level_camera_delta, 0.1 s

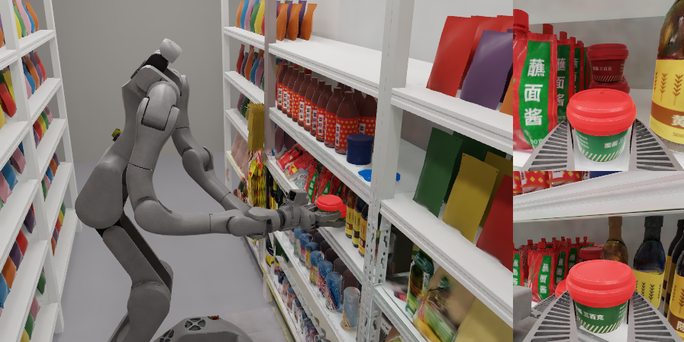R 259 740 1612, 77 16 62, 63 1 -78, 83. L 313 835 1751, 92 16 36, 36 0 -93, 93. Base. Camera 864, 0 34 94, 100 0 0

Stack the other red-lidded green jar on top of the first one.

R501498501500500500477 L500498498500500500501 B500500500
